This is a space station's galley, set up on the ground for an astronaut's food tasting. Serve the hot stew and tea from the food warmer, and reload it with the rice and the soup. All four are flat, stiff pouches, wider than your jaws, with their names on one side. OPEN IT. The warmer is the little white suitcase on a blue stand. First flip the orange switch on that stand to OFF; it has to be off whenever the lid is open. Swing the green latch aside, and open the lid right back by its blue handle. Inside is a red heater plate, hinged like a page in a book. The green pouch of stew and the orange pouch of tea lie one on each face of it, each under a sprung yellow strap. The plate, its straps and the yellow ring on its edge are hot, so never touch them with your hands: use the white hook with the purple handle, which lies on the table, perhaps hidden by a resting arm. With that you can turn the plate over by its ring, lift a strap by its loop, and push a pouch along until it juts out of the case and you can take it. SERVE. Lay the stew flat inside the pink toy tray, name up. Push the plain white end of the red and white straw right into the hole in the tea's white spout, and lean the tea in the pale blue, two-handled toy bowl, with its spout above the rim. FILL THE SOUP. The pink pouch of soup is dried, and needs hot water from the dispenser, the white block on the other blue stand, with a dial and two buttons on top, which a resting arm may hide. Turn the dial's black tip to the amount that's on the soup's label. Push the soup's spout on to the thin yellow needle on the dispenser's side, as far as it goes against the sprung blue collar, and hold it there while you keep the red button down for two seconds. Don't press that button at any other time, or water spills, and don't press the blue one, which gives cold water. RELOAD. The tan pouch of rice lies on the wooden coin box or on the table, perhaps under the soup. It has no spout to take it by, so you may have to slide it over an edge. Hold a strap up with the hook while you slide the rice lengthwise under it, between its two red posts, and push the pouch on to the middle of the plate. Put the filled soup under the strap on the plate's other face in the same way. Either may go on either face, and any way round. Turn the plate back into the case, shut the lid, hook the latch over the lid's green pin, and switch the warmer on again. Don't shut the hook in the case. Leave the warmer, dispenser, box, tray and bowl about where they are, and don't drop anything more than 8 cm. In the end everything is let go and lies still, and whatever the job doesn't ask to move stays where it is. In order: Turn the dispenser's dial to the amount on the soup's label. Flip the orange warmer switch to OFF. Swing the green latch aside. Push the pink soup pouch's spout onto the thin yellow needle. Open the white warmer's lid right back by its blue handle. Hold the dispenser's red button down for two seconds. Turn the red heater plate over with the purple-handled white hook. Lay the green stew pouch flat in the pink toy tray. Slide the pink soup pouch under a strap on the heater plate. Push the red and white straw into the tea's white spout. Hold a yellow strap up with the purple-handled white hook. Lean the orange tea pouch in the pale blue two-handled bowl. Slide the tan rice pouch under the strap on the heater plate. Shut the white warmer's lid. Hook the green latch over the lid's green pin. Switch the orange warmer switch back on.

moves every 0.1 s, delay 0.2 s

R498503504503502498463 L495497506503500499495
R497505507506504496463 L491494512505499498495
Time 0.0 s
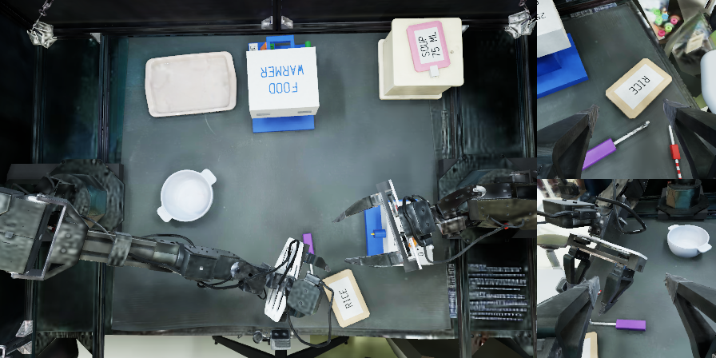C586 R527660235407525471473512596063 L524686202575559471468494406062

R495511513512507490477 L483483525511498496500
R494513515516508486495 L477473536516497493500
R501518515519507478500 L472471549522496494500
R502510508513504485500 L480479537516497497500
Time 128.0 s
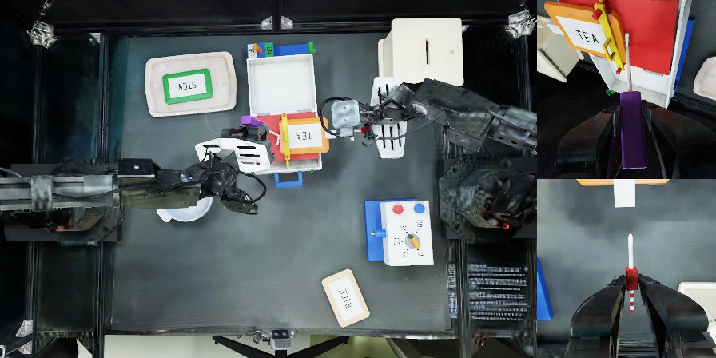C586 R547690290483599499494499600011 L489678286543571556413548507020

R487497499
R490496500
R492496501
R494496500
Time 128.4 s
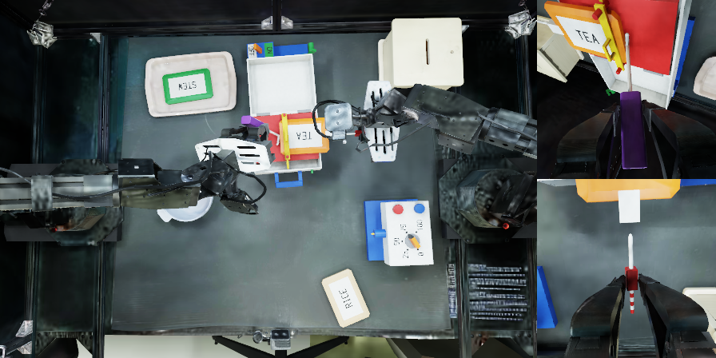C586 R545691289483599500495499600011 L489678286543571556413548507020

R494496500
R495496500
R495496500
R496497500
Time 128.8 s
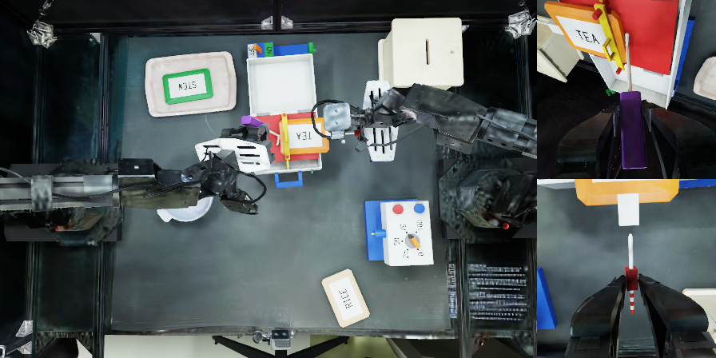C586 R544690289483599500495499600011 L489678286543571556413548507020

R497498500
hold
hold
hold
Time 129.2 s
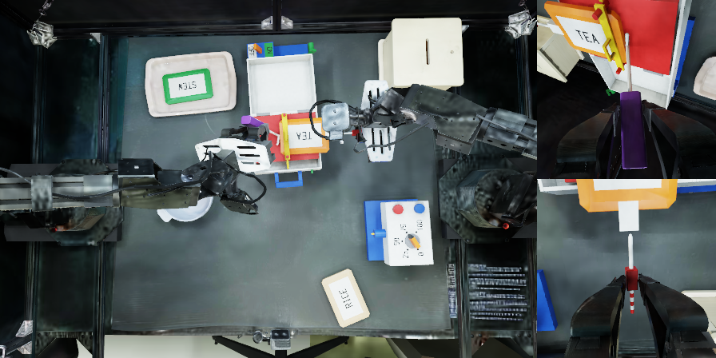C586 R543690289482598501495498600011 L489678286543571556413548507020

hold
R500501499
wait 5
R499500499
R497501499
R496501499
R494499500
R494498501
R494498501
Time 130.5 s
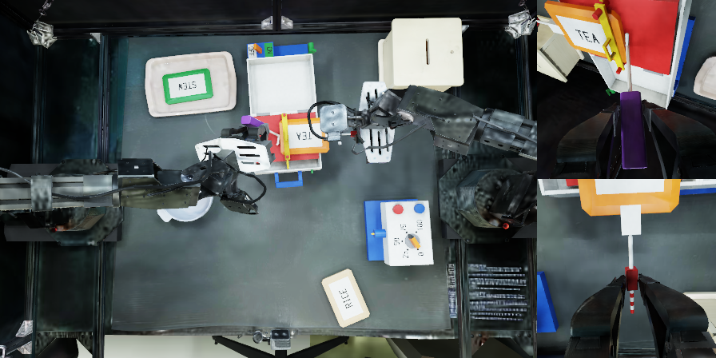C586 R542690289482598500495499600011 L489678286544571556413548507020

R497499501
hold
hold
hold
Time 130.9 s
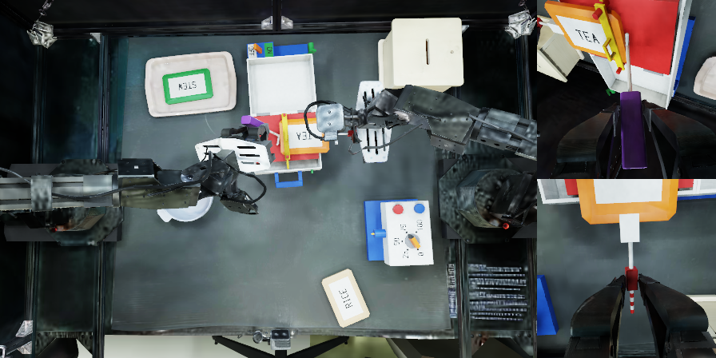C586 R541690289482598501495499600011 L489678286544571556413548507020

R496499500
R493499500
R490498499
R488498499
R488499499
R489499499
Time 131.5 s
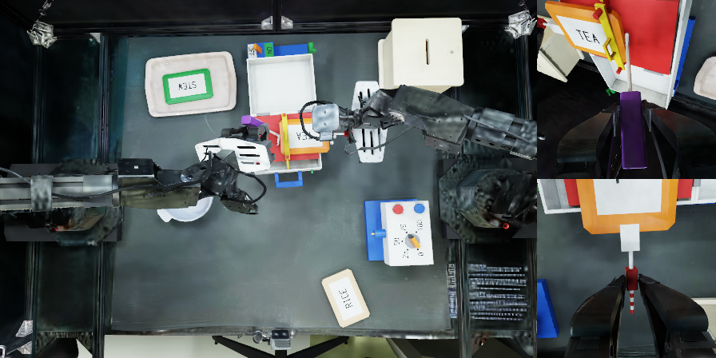C586 R538690289482598501495498600011 L489678286544571556413548507020

R494499500
R497499500
R497498500
R497498500
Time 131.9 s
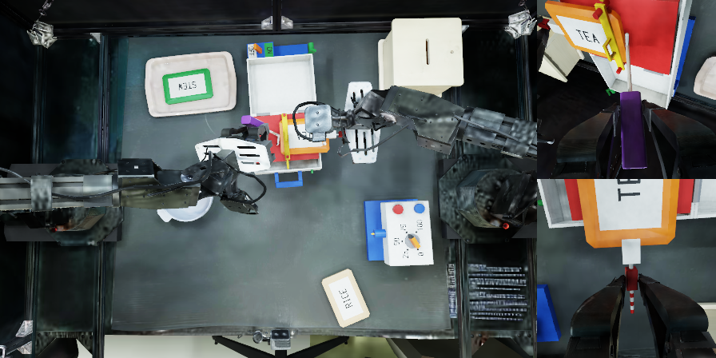C586 R536690289483598500495499600011 L489678286544571556413548507020

R497498500
R497498500
R498499500
R497499500
R497499500
R497498500
R498498499
R498499499
R498499499
R497498500
R497499500500499500491
R496499500
R495498500500499499491
R496498499
R497498499 L501500498
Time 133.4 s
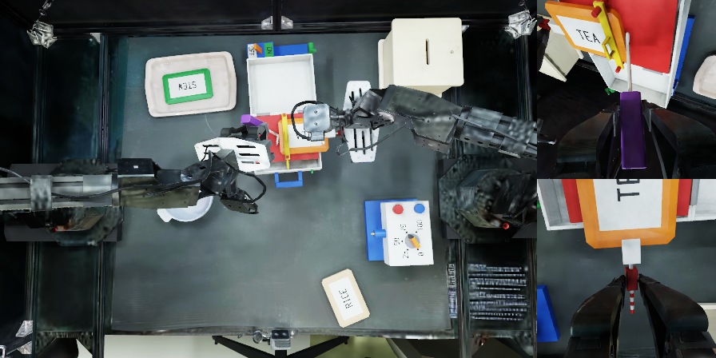C586 R535690289484599501495498600010 L489678286543571556413548507020

R497498498 L501500498
R497499498 L501500498
R497499498500499501529 L501500498
R497499498500499501529 L501500498
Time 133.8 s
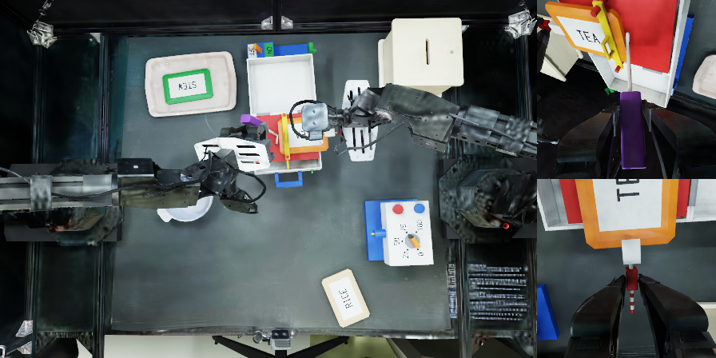C586 R535690290485599501494498600010 L489678286543571556412548506020

R500500498500499500521
R506502501
R506502502
R506502502
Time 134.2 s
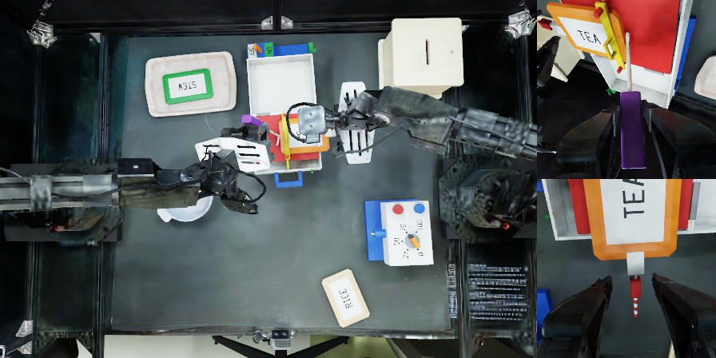C586 R533689288482598501493498600038 L489678286544571556413549507020

R505502502
R504501501499501502500
R503500501499501505500
R500496500500500513500 L498498501
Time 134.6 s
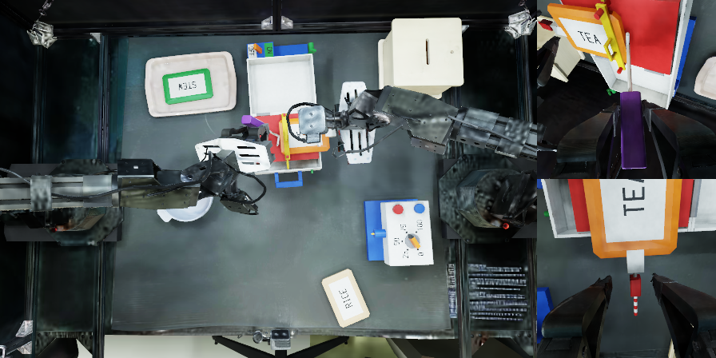C586 R533689289483599500493498600038 L489678286544571555413549507020

R499494500500500519500 L496496501
R498493500499500524500 L494487501
R497492500499501527500 L492480502501501500490
R497493501498502527500 L495476504505507499490
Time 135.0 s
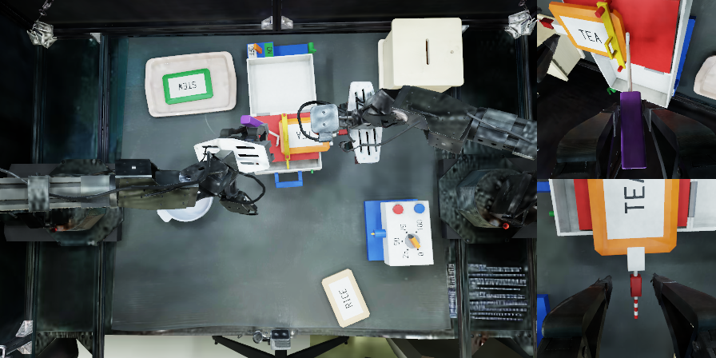C586 R534689288467595499491498600038 L489677286544571555413549507020

R497494500498503526500 L499473506509512498490
R497496500497504525500 L506481512515522497490
R497498500496504524500 L509491518519529497490
R496500500496504521500 L514496524522534497490
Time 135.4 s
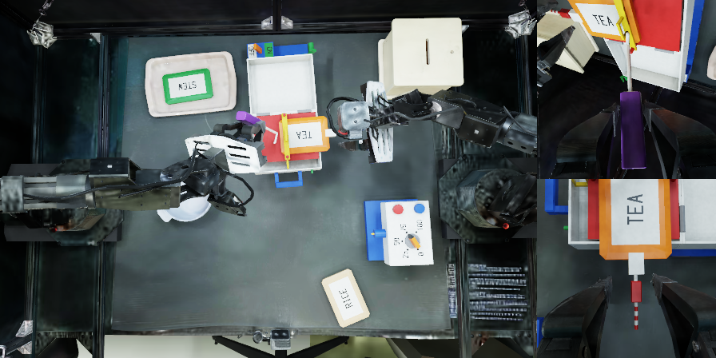C586 R532687288439579496489496599038 L488667286552565555416550521020

R496501501495504518500 L517499526524537497490
R495504499495503512500 L518501523523539499490
R495506499495503508500 L517506519522541503490
R496507498496502504500 L513514518520542508490
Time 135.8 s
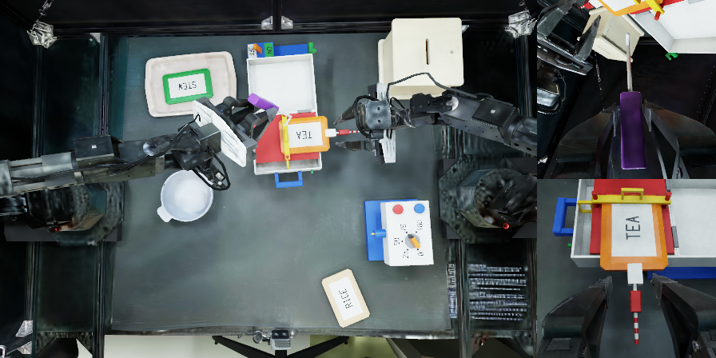C586 R531686288421561496491495599038 L495662296578546543438542566020

R498507498497501501500 L511514518519542510490
R500506497 L508513519517538510490
R500505497 L508510518515534509490
R501505497 L506508514511525507490
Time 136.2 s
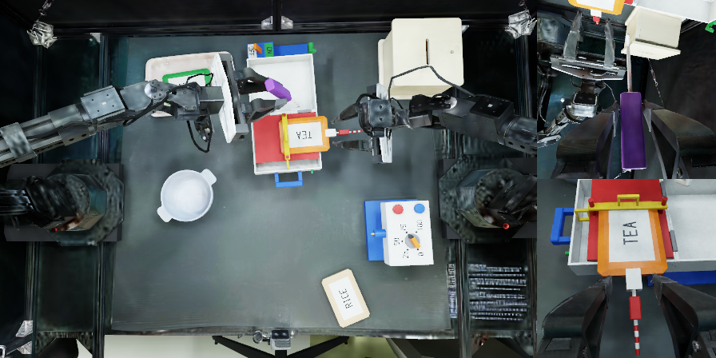C586 R529687289418557496493496600038 L502662303589545511480517596020

R501504497 L504507512507517505490
R501504497 L502506509504509503490
R500503498 L500504508502503501490
R500502498 L499503508
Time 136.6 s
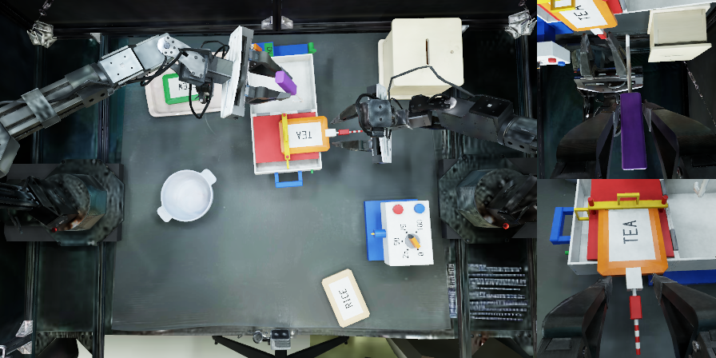C586 R530688289418557496494497600038 L506663307585551490509504600020

R500501498 L499504508
L499504508
L499504508
L499502507
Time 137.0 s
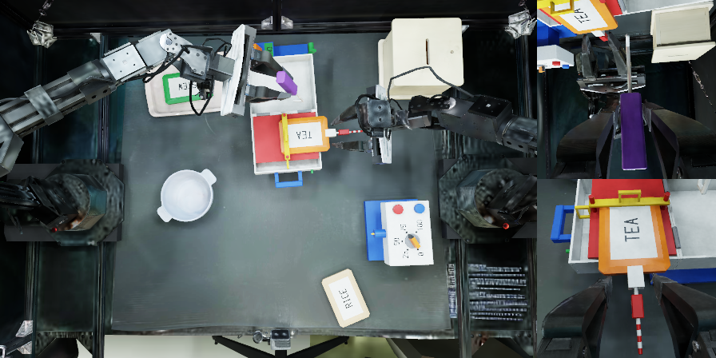C586 R530688288418557496493498600038 L506663307585552489511502599020

L500500504
hold
hold
hold
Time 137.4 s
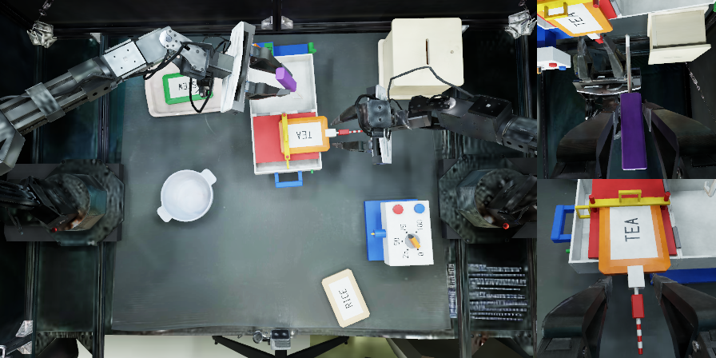C586 R530688288418557496493498600038 L506664308585552490510503599020

hold
R500502501500500500492
R500503502499499500492
R499503503500499500495
R499503505
R499500506
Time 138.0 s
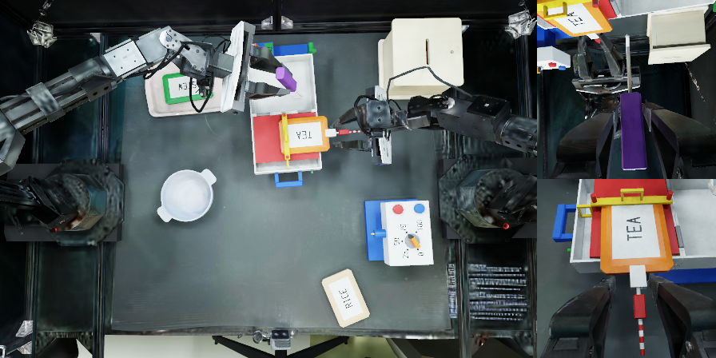C586 R530689288418557494492499600031 L506664309585552490510503599020

R499498506
R499497506
R499497506
R499497506500500500470
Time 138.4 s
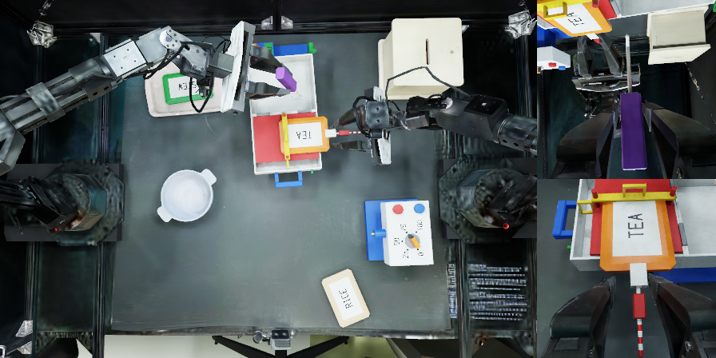C586 R530690287418558494491499600030 L506664309585552490510503599020

R499497505500500500470
R499498502500500500484
R499498502500501501486
R499499502500501501486
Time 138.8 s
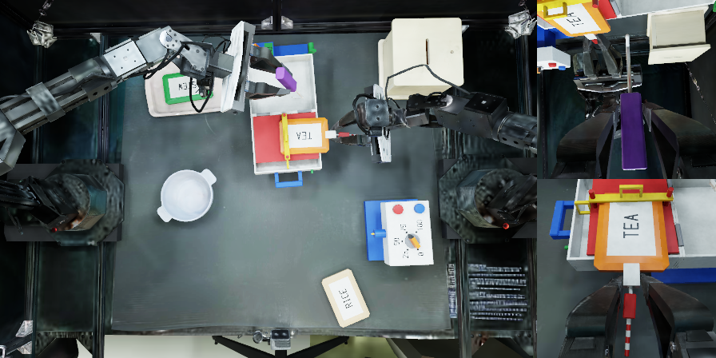C586 R530690288419558493491499600015 L506664309585552490510503599020

R500499501500500500486
hold
hold
R503500501
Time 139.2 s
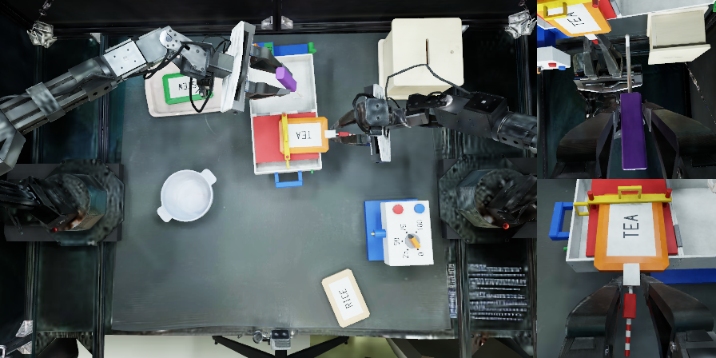C586 R529690289418557494492499600015 L506664309585552490510503599020

R506499501
R512499501
R518499500
R521491498
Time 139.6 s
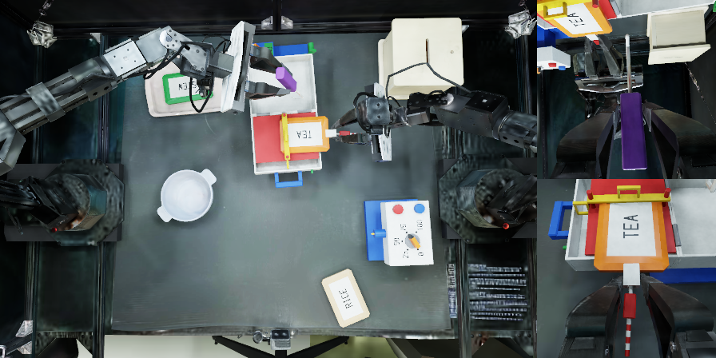C586 R530690289418557494491499600015 L506664309585552490510503599020

R523486496
R513476486499497499490
R504471477498493498490
R485472463496485495490
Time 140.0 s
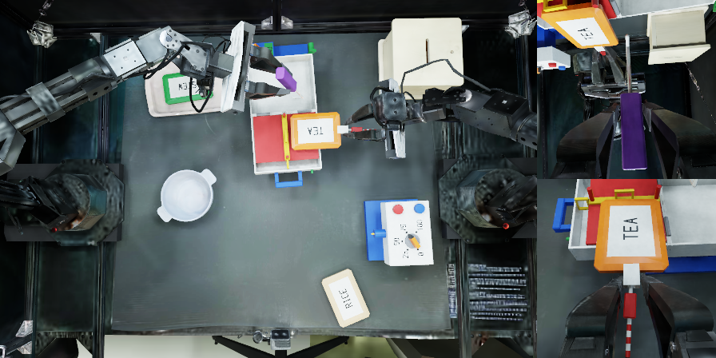C586 R536685290418557494493499600015 L506664309585552490510503599020

R470473454495479493490
R455480447494476488490
R447487446494475485490
R442492450497478482490
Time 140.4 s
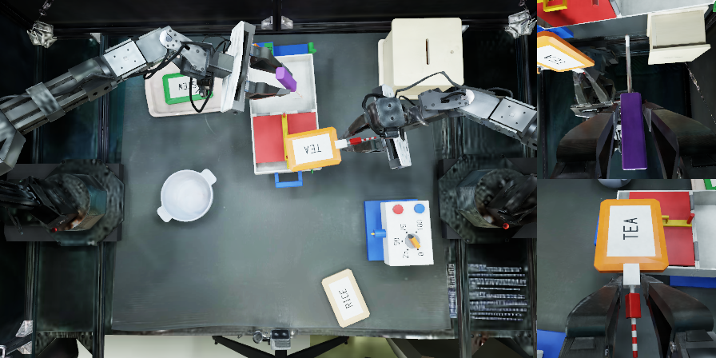C586 R530675279424562478478508597015 L506664309585552490510503599020

R441495454500482481490
R440498462504488481490
R440500467507492482490
R440502475510498484490
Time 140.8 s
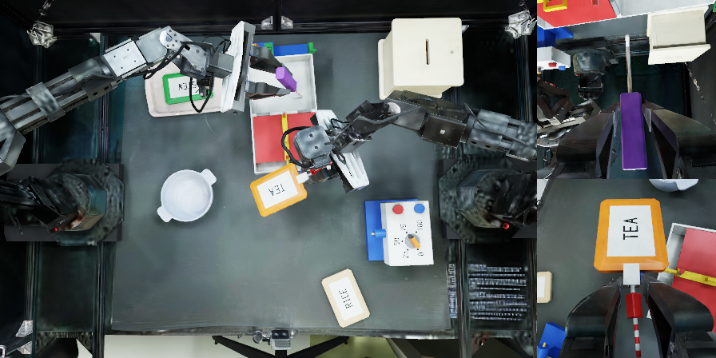C586 R510673263448575459461521589015 L506664309585552490510503599020

R440503480512502486490
R441505487514508489490
R442506490515512492490
R444508497515516496490
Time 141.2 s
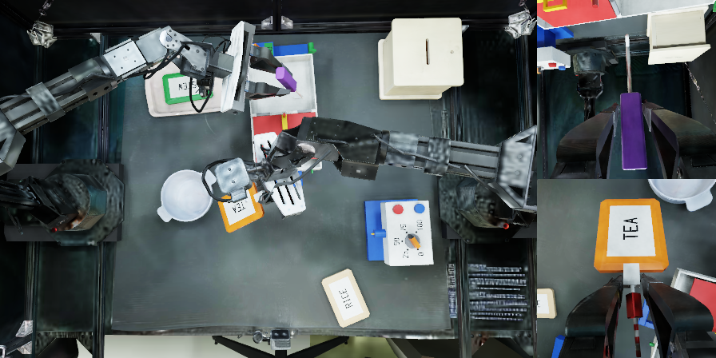C586 R489675255466588468467521592015 L506664309585552490510503599020

R447510502515518498490
R457512505512516500490
R466512507510513502490
R478507504507508503490
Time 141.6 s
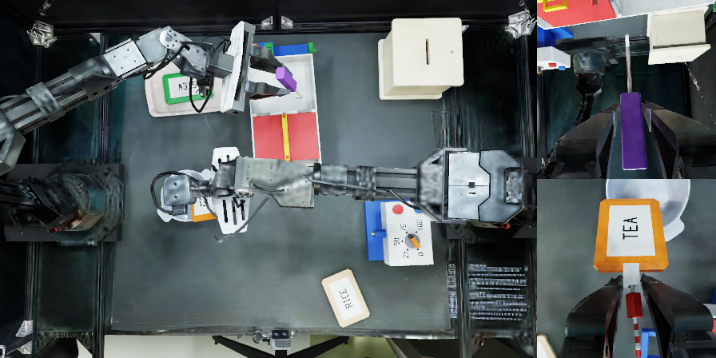C586 R471682255470595490489507599015 L506664309585552490510503599020

R487502500504503503490
R493495497503500503490
R495490496502500504490
R495487495501499504490
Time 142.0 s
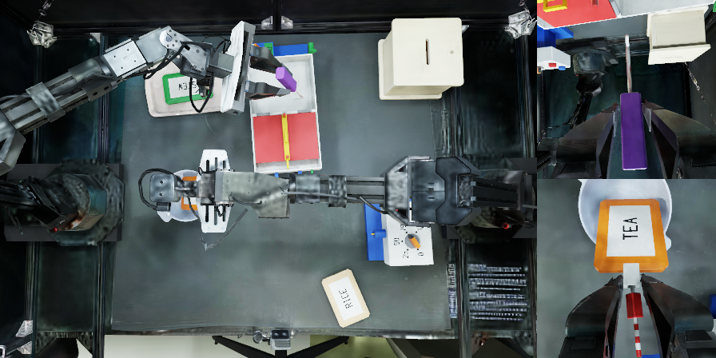C586 R465688257471596500500500600015 L506664309585552490510503599020

R496487494501499504490
R496487494501499503490
R497487494501499503490
R497488494501499503490
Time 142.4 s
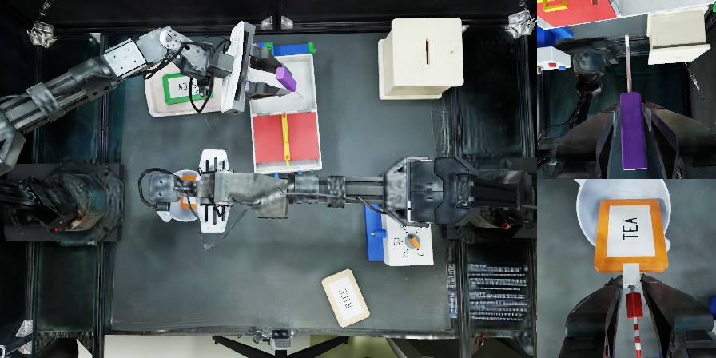C586 R464688257470596500500500600015 L506664309585552490510503599020

R498491497
R499491499
R499491501
R500492501
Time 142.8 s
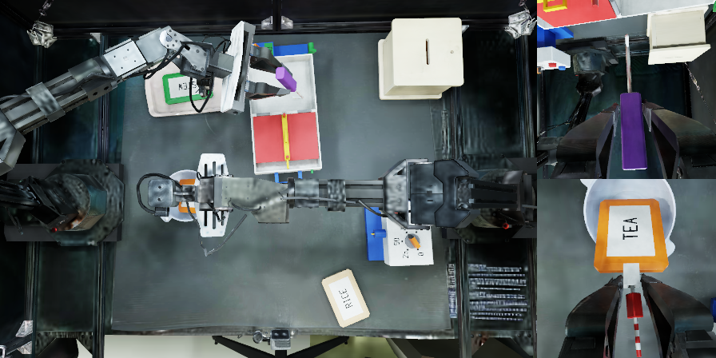C586 R464688256469595500499499600015 L506664309585552490510503599020

R500495501
R500498501
hold
hold
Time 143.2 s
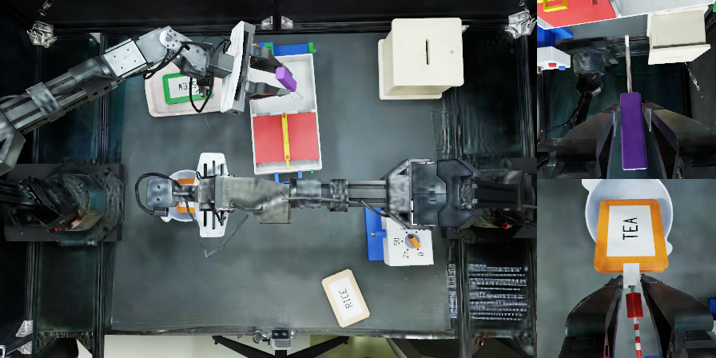C586 R464686256468595501499499600015 L506664309585552490510503599020

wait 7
R500509501500500502490
R499517501499499504490
R499525501498499505490
R499528502498499506490
R499526503499499505490
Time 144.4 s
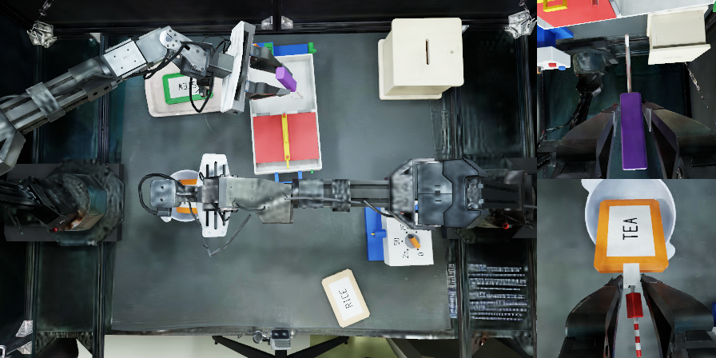C586 R463689255465594500499500600015 L506664309585552490510503599020

R499522504499499503490
R500517503
R501514502
R501510502
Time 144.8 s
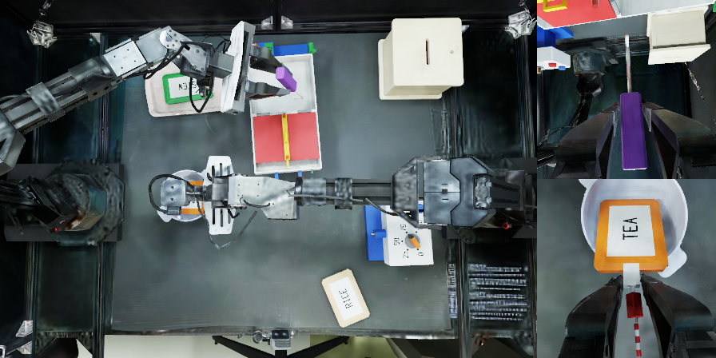C586 R463697255460592498497501600015 L506664309585552490510503599020

R502508502
R502507502
R501506502
R501505502
